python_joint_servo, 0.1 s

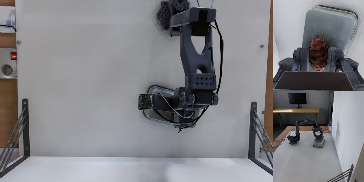R joints 1 11 -23 86 92, 260 -6 85, 28 -5 -96, -96 3 -28, 33. Camera 173 -120 618, 7 1 -100, -1 100 1
arm.servo_j([0.024, 0.187, -0.396, 1.507, 1.597])
arm.gripper.move(0.033)

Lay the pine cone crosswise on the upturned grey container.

arm.servo_j([0.015, 0.183, -0.387, 1.505, 1.602])
arm.gripper.move(0.013)
